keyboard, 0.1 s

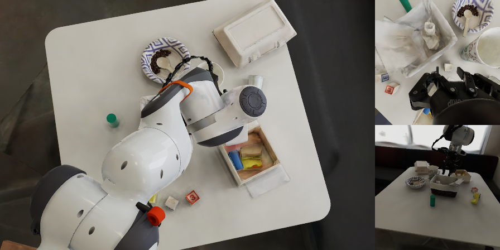R 62 1240 332, -24 96 15, 54 0 84, 61. Camera 1311, 0 97 24, 100 0 0

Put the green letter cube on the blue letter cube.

> x1
